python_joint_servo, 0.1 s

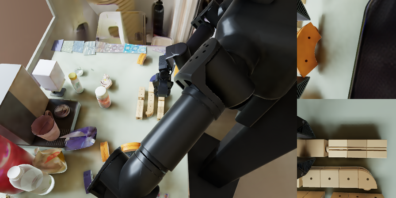R joints -38 -25 92 -102 38 55 67, 262 -36 26, 0 0 -100, 89 45 0, 40. L joints -39 70 -114 -82 -126 30 7, 239 299 17, 39 -59 -70, 77 63 -11, 102. Camera -10 539 986, 28 -45 -85, -85 -53 0
right.servo_j([-0.663, -0.432, 1.612, -1.777, 0.661, 0.964, 1.176])
right.gripper.move(0.040)
left.servo_j([-0.677, 1.224, -1.997, -1.429, -2.198, 0.522, 0.127])
left.gripper.move(0.102)

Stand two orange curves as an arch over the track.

right.servo_j([-0.677, -0.442, 1.616, -1.819, 0.675, 0.990, 1.206])
left.servo_j([-0.687, 1.263, -1.999, -1.462, -2.208, 0.520, 0.134])
left.gripper.move(0.103)
